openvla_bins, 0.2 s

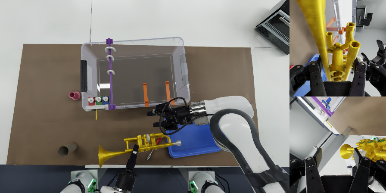R 30 99 579, -90 19 39, 39 75 54, 68. L -41 238 629, 28 -83 49, 13 -47 -87, 57. Camera 891, 1 -13 -99

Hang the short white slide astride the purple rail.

131 133 128 101 139 136 166 128 128 128 128 128 128 46
